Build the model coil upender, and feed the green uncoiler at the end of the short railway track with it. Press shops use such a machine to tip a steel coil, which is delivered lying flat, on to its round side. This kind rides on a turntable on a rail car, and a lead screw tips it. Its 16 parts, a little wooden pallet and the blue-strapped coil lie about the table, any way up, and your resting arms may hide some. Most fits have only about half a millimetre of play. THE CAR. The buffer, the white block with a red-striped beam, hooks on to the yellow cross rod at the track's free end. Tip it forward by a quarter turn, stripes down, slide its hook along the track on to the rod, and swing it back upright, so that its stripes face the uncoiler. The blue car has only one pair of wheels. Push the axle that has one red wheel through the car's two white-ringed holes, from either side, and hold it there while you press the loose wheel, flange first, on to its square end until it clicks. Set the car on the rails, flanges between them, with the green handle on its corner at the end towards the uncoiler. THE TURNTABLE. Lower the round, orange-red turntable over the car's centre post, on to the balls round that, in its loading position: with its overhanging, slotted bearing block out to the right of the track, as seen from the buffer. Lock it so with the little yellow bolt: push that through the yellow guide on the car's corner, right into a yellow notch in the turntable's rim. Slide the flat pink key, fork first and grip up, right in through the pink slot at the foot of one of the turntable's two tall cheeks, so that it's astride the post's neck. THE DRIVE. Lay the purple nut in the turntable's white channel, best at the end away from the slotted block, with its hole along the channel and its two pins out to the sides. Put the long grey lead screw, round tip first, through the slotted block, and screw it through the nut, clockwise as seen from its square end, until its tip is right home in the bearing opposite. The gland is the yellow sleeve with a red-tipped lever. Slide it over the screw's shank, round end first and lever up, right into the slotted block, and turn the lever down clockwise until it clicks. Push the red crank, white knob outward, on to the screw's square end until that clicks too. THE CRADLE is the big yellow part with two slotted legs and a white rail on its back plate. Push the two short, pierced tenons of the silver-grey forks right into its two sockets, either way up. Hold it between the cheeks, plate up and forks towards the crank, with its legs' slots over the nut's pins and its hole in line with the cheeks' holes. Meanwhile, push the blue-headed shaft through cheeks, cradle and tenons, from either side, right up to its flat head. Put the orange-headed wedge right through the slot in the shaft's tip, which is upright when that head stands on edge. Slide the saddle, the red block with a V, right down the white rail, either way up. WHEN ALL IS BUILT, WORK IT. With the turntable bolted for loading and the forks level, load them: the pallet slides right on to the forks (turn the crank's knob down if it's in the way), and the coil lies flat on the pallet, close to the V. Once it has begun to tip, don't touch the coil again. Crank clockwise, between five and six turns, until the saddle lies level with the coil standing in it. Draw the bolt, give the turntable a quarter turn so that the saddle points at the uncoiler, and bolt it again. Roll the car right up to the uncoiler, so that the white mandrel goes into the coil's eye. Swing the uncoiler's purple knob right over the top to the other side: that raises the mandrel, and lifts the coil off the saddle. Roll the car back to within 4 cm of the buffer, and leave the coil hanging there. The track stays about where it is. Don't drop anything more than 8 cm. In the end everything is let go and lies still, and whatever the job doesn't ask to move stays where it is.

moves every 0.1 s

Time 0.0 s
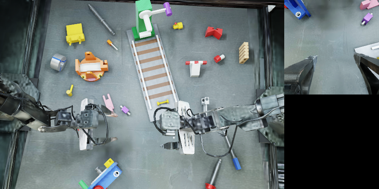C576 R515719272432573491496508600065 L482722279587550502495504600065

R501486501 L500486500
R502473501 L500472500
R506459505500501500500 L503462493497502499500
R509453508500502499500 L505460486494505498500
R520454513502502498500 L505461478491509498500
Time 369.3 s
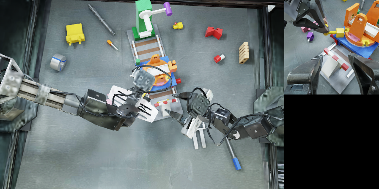C576 R522715300423546544548498588045 L503719305529580552413500549012

R516499536492490485500 L501506500
R521496528493488487500 L500506501
R526495524493486489500 L500505500
R532493519495485490500 L500505501
R538492516497484491500 L500505501
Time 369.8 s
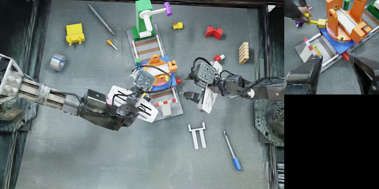C576 R533713312426563524530499596045 L503719305529580552413500549012

R526495508498489494500 L501505501
R526495504497490496500 L500505501
R532495501497488495500 L501505501
R527494503497491497500 L500505501
R526495501498490496500 L500505500
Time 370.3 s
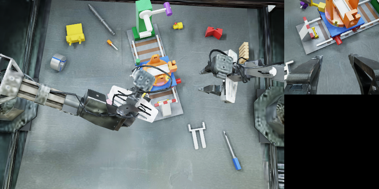C576 R546711314428568510512499599045 L503719305529580552413500549012

R528495499498486495500 L501506500
R516492505499484496500 L501506501
R502489510498484498500 L500505501
R481487517498486502500 L500505500
R470487523498488504500 L500505500
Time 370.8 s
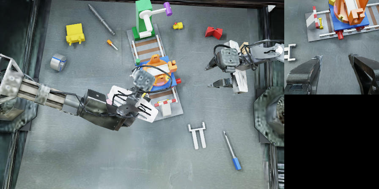C576 R549708317430571493488498599045 L503719305529580552413500549012

R470489521497492504500 L501505500
R471492520498494505500 L500505501
R473495519498495505500 L501505501
R475496518499496505500 L501504500
R478496516499497504500 L500506500
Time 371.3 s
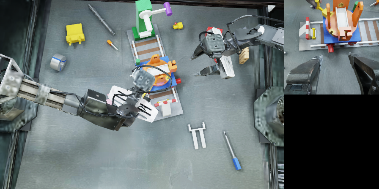C576 R539707324428568485478499598045 L503719305529580552413500549012

R485496510499498504500 L500505500
R487497507499499503500 L501505501
R488498507499499503500 L501505500
R487498507499499503500 L501504501
R487498505499499503500 L501505501
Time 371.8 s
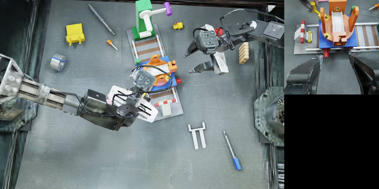C576 R535709327427567483476499597045 L503719305529580552413500549012

R488498505499499503500 L500505500
R488497504499499503500 L501505500
R488497504499499503500 L501505501
R490496503 L500504501
R492495502 L500505500
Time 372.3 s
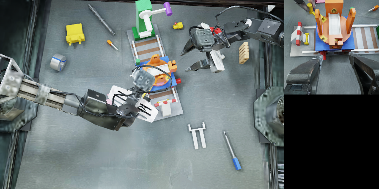C576 R533710329427566482475499597045 L503719305529580552413500549012

R494495501 L500505500
R494494501 L500504500
R496496500 L500505500
R498497500 L500505500
R499498499 L500505501
R498497500 L500505500
R498498500 L500505501
R498497500 L500504500
R499498499 L501505501
L500505501
L500504500
L500505500
R499498500 L501504501
L500505500
L500505500
L500505500
R496502500 L500503501
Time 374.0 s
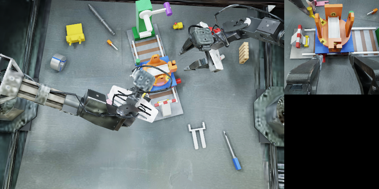C576 R532709329426564481475499597045 L503719305530580552413500549012

R492505498 L500503500
R489507497 L499503500
R489508497 L498503500
R493505498 L498503500
R494505499 L499502499
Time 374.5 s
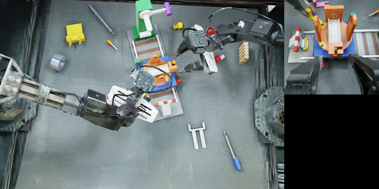C576 R528711328426564481474499597045 L503719305530580552413500549012

R494506498 L498501500
R493505498 L498501500
R493505498 L497501500
R493505498 L497500500
R494505498 L497500500
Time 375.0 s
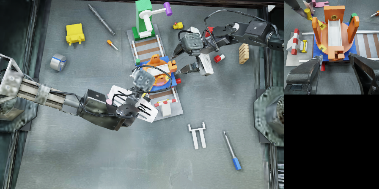C576 R525714327426564481474499597045 L503719305530580552413500549012

R496503499 L498500500
R497501500 L498500500
L498500500
L497500499
L497500499
L498500499
L498500499
L498500499
L498500499
L498500499
L498500499
L498500499
L498500499
L498500499
L498500499
L498500499
hold
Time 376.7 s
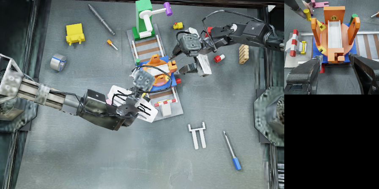C576 R524714327426564481474499597045 L503719305530580552413500549012

hold
R501501500500500500475
R500500499500500500475
R501500500500500500485
R501500500500500500493
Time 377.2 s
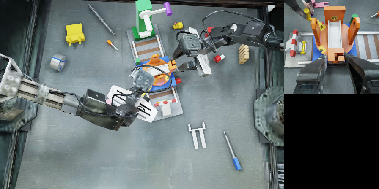C576 R524714327426564481474499597028 L503719305529580552413500549012

R501500500500500500493
R500500499500500500493
R501500500
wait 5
L500500503
L500500506
L501499506
L501500508
L503499510
L503499511
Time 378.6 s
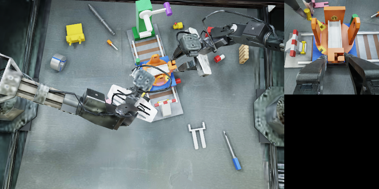C576 R524714327426564481475499597028 L503719306530580552414499550012

L504500512
L505500513
L505499515
L506500516
L500500500500500500490
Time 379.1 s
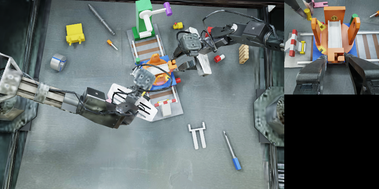C576 R524714327425564482475498597028 L503719306529581551414499551012

L500500500
hold
L501500502
R500500498 L500501503500500500508
R500501496 L501499506
R500500496 L500500509
R501500495 L500500510
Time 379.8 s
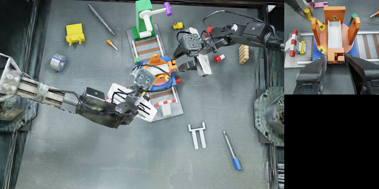C576 R525714327425564482475498597028 L503719306530581551415499552013

R501500494 L500500513
R501500494 L500500515
R501500495 L500499515
R500500495 L500498515499497500500
R500500495 L501498515499496500500
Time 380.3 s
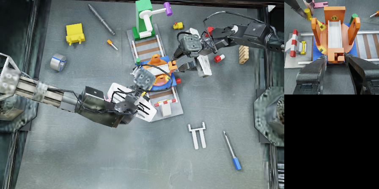C576 R525714327425564483476498597028 L502719306531581550416499554013

R500500496 L501498515499494500500
R501500496 L501500515501494499500
R501500495 L502502515503495498500
R501500495 L502502515504497498500
R501500496 L502504516505499499500
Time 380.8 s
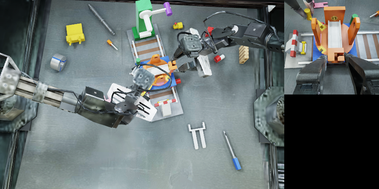C576 R525714327425564483476498597028 L503718306531580551414500552013

R500500496 L501503516503501500500
R500500496 L500503517502501500500
R500500496 L501500517500500501500
R501501496 L500499518499499502500
R500500496 L501497518498497501500
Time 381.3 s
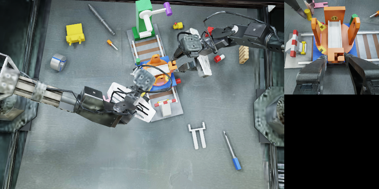C576 R525714327425564483476498597028 L502719306532581549417499556013

R500500496 L502497518497495501500
R500500496 L502497518499493500500
R500500496 L502498518501492499500
R501501495 L502500517502494499500
R500501495 L502501517503496499500
